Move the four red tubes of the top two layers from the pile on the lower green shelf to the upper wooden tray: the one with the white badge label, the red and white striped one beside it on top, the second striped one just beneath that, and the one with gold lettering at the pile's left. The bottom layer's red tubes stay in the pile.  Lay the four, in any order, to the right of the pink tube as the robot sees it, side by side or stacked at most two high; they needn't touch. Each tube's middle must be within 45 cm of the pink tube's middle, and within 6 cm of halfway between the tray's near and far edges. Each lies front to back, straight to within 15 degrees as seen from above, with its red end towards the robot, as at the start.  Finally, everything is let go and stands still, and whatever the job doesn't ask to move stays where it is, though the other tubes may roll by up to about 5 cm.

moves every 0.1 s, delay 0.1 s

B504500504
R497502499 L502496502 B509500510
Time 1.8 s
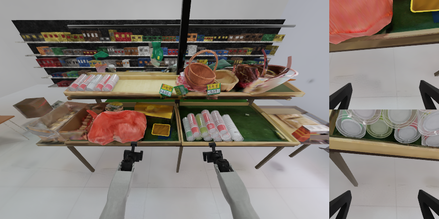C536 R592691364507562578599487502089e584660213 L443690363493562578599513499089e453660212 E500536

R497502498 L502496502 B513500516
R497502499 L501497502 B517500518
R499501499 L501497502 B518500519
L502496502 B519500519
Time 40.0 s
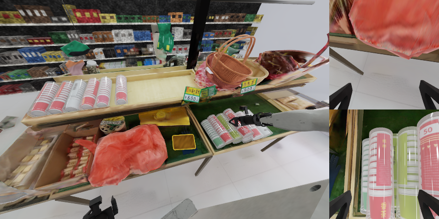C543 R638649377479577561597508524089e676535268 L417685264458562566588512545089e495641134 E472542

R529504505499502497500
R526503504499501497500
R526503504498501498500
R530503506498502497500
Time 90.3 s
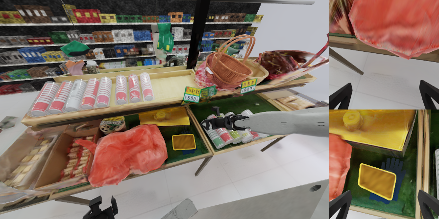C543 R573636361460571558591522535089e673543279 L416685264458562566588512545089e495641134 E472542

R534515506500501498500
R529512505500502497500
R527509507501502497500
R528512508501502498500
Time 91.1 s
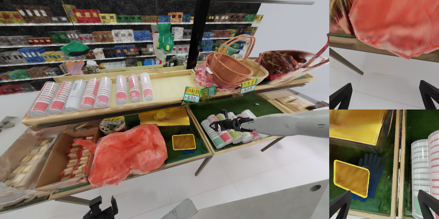C543 R593647366467574559593517532089e674540276 L417685264458562566588512545089e495641134 E472542

R533516509500502496500e498495504
R528515504500502496500
R526514504500502496500
R526514507500501496500
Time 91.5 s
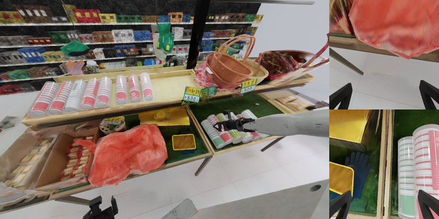C543 R603652369472575560595512529089e674539277 L417685264458562566588512545089e495641134 E472542

R533518509499502495500
R525513507500502497500
R521513505500502497500
R522513506499501497500
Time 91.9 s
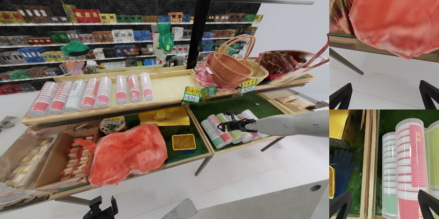C543 R614657372478577560596507527089e674540277 L417685264458562566588512545089e495641134 E472542

R524514507499502496500
R522511506500502496500
R512507503
R508506502500500498500
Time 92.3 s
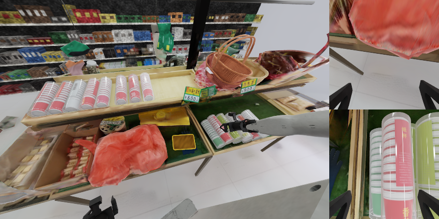C543 R622662374482578560597503524089e673541278 L417685264458562566588512545089e495641134 E472542

R509505502
R510505503500501498500
R509505502
R506504502
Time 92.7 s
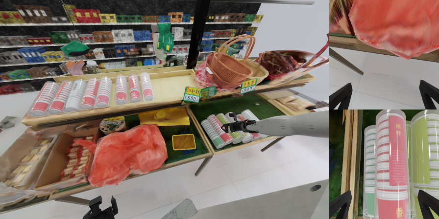C543 R626664375485578560597501523089e673542279 L417685264458562566588512545089e495641134 E472542

R506504502500500499500
R507504502
R506503502500500499500
R504502501
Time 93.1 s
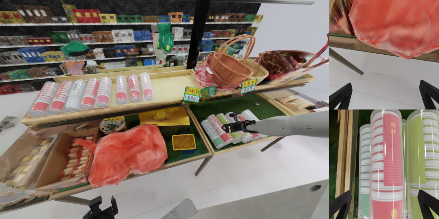C543 R628666376486579560597500523089e673543280 L417685264458562566588512545089e495641134 E472542

hold
hold
hold
R500508502496500499500
R500517504493500498500
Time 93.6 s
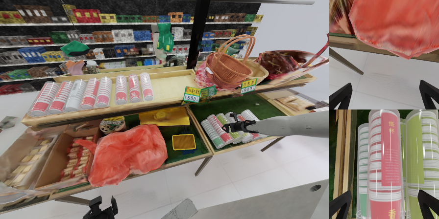C543 R629667376487579559597499523089e673544280 L417685264458562566588512545089e495641134 E472542

R498528510491500498500
R495533513490500499500
R495523509493500500500
R494522509
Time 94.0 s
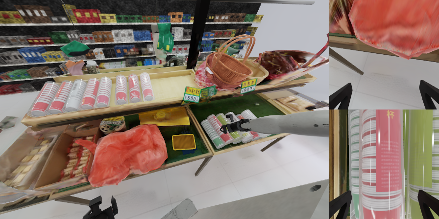C543 R629677379489587549597499523089e671551285 L417685264458562566588512545089e495641134 E472542

R495526512499500500500
R500529516
R493528513
R493521510
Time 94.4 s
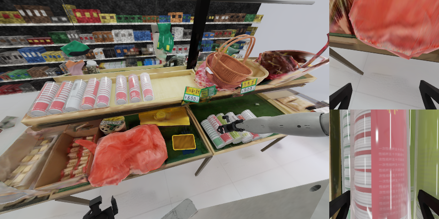C543 R628686384489587548597500523089e668559290 L417685264458562566588512545089e495641134 E472542

R496515509
R498508505500500500492
R500502502500500500492
R501500501500500500484
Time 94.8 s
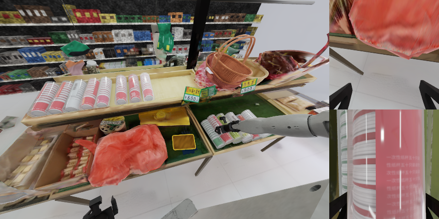C543 R627691386489588547597500523084e665564293 L417685264458562566588512545089e495641134 E472542

R499501500500500500484
R499500501500500500484
R499500501500500500484
R499501500500500500484
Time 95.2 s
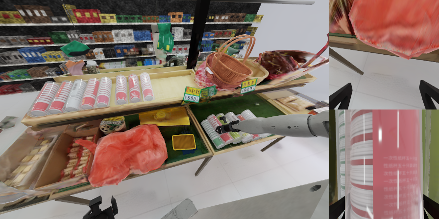C543 R627691386489588547597500523076e665565293 L417685264458562566588512545089e495641134 E472542

R499500501500500500492
R499500501500500500492
R499500501500500500492
hold
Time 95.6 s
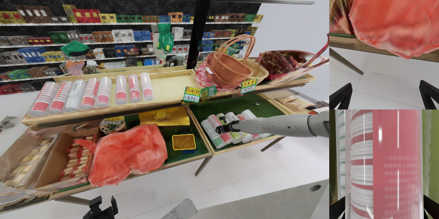C543 R627691386489588547597500523076e666564293 L417685264458562566588512545089e495641134 E472542

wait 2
R499487500
R499473500501500500490
R499457496
R503442498503500501490
R504433500506500501490
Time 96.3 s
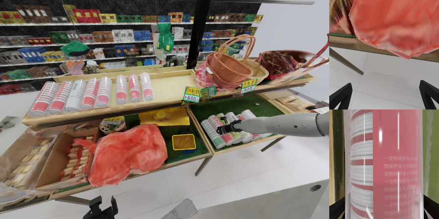C543 R626685381489589544597500524076e668559290 L417685264458562566588512545089e495641134 E472542

R503435496506500501490
R501447491505500501490
R497457489504499501490
R497473496504499501490e502477491
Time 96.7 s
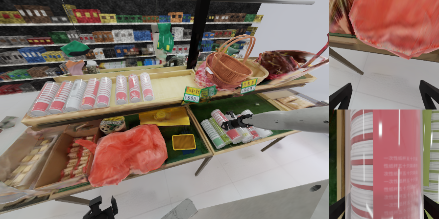C543 R626663377488587548597500525076e672544282 L417685264458562566588512545089e495641134 E472542

R498484502e500487498
R502493505
R504500499
R502498501
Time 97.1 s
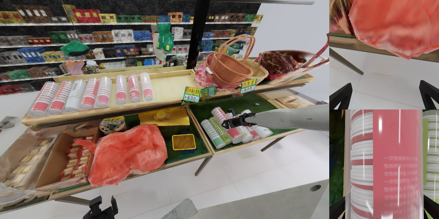C543 R625660377486585550597500525076e673540280 L417685264458562566588512545089e495641134 E472542

R500494505
R500494505
R500495504
R501497502
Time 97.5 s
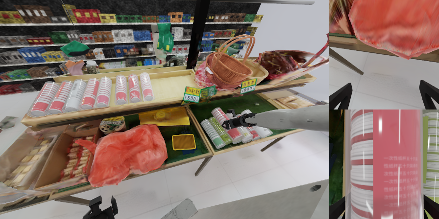C543 R625660377487585550597500525076e673540280 L417685264458562566588512545089e495641134 E472542

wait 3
R488500493499498501490
R475501486499496503490
R465502481498494505490
R461503479498493506490
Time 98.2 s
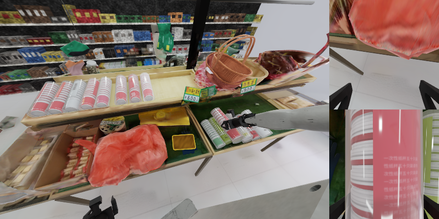C543 R621659374484585550596502528076e673540280 L417685264458562566588512545089e495641134 E472542

R465504480499494505490
R465503480499494505490
R464504479498494505490
R462503479498494505490
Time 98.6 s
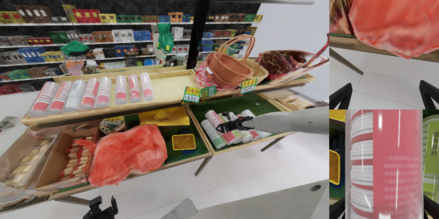C543 R608660368474584547593509535076e672540280 L417685264458562566588512545089e495641134 E472542

R472503484499496503490
R472503485499496503490
R468503484499496503490
R463502481499495503490
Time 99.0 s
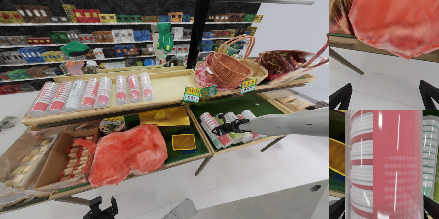C543 R596660362468584545591513540076e672543281 L417685264458562566588512545089e495641134 E472542

R469501484499496503490
R467501486499496504490
R466501486499496503490
R462500485500496503490
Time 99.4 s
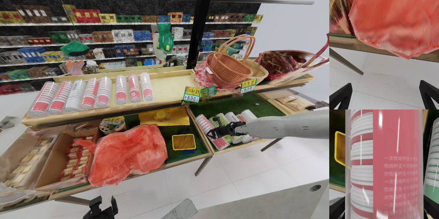C543 R586661357464583542589517543076e671545283 L417685264458562566588512545089e495641134 E472542

R468499487500496503490
R468495487499497502490
R466491487499497501490
R460487486500496502490
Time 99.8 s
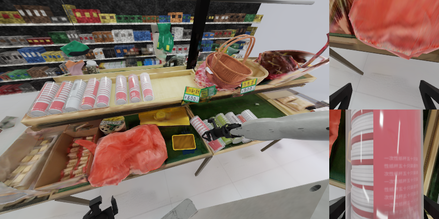C543 R575660353461583541587518546076e670549286 L416685264458562566588512545089e495641134 E472542

R469491488500496503490
R464484485499497502490
R456474482499497501490
R445460482500495503490
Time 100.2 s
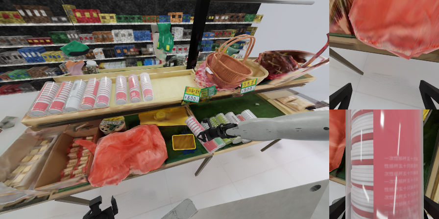C543 R564654349460583540586518548076e669552288 L416685264458562566588512545089e495641134 E472542

R442456482500495504490
R448458483500497503490
R449458486500497504490
R449456492501497505490
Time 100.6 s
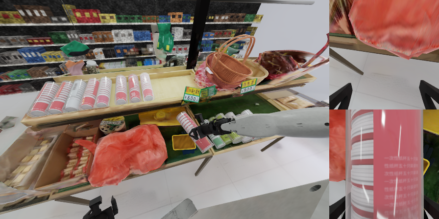C543 R545638344457581539584520550076e666557293 L416685264458562566588512545089e495641134 E472542

R450454499502498505490
R451453505503499506490
R451453509503499507490
R453454513504498507490
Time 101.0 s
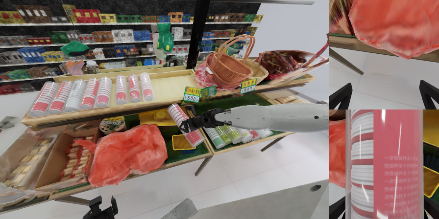C543 R528621345452578541583524551076e659565302 L416685264458562566588512545089e495641134 E472542

R454454516504498506490e469531528
R457455523504499506490e466530528
R457458524503499506490
R460466526501499506490
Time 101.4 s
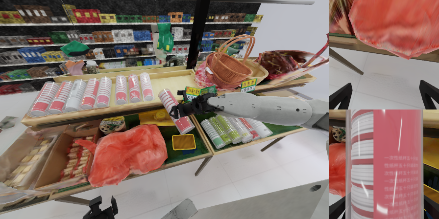C543 R511601355447571546581527552076e647574313 L416685264458562566588512545089e495641134 E472542

R463460533503499506490
R473463536503500506490
R483475535501500504490
R489483532499500503490
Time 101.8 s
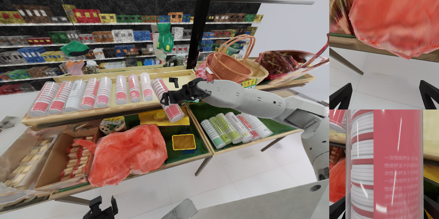C543 R501590366442566547579531553076e637579321 L416685264458562566588512545089e495641134 E472542

R491488521e490494509
R493487523500501502490e491492509
R495486527500502502490
R498484537500504502490
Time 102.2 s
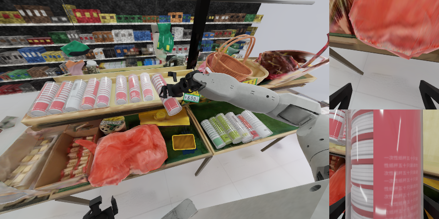C543 R500586378442566548580534550076e633577324 L416685264458562566588512545089e495641134 E472542

R498490528500503502490
R494493525500502502490
R491495527499502501490
R490494535499503501490
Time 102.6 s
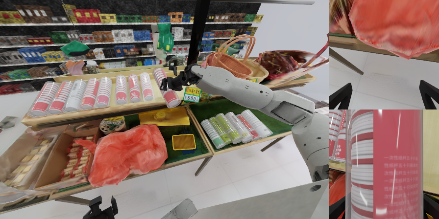C543 R500583391444566550582536545076e628577327 L416685264458562566588512545089e495641134 E472542

R493495526
R489498523499501501490
R484503525498501500490e478498512
R482504534498503500490e472498514
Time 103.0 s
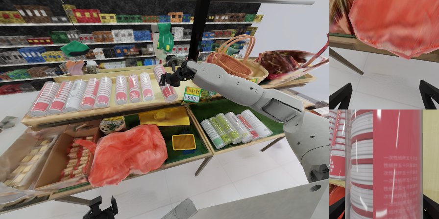C543 R499583401446567551584536541076e623578330 L416685264458562566588512545089e495641134 E472542

R485498524
R484497522500500501490
R481504523498500501490
R483510533497503499490
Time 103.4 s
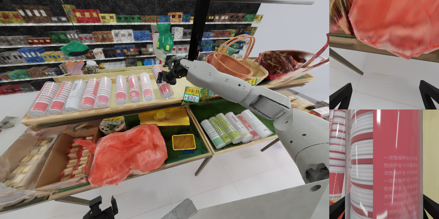C543 R494585414448568552585537536076e613578334 L416685264458562566588512545089e495641134 E472542

R484508521
R482510517498500500490
R481513518498500500490
R486518525498502499490
